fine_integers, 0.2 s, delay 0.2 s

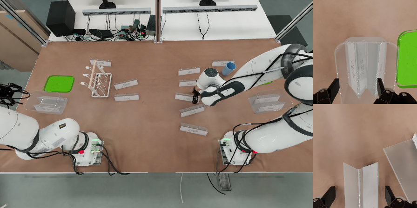R 348 -278 8, -1 0 -100, -98 18 1, 88. L 282 947 171, 1 -20 -98, 99 -11 3, 71. Camera -53 22 936, 35 1 -94, -1 -100 -1
34765,-27789,756,20002,-24108,-126,8797,28199,94652,17142,22262,19794,-1937,7073

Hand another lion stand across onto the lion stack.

34465,-27863,646,20035,-24120,-114,8851,27671,94545,18099,22417,20039,-2262,7030
